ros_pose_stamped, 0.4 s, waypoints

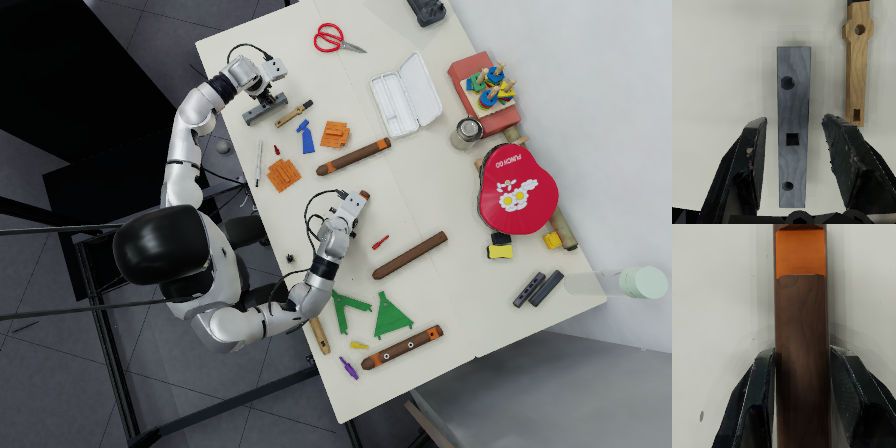R 357 25 14, 42 29 -86, 56 -83 -1, 30. L 268 422 66, 26 5 -96, 17 -98 0, 36. Camera 240 -160 1040, 7 17 -98, 93 -37 0
right_pose: {position: {x: 0.3568, y: 0.0249, z: 0.0144}, orientation: {x: -0.923, y: -0.280, z: -0.251, w: 0.080}}
right_gripper: {position: 0.0297}
left_pose: {position: {x: 0.2676, y: 0.4222, z: 0.0664}, orientation: {x: -0.987, y: -0.087, z: -0.135, w: 0.012}}
left_gripper: {position: 0.0358}

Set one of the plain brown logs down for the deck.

right_pose: {position: {x: 0.3564, y: 0.0253, z: 0.0139}, orientation: {x: -0.923, y: -0.280, z: -0.251, w: 0.080}}
right_gripper: {position: 0.0440}
left_pose: {position: {x: 0.2675, y: 0.4224, z: 0.0663}, orientation: {x: -0.987, y: -0.087, z: -0.135, w: 0.012}}
left_gripper: {position: 0.0367}
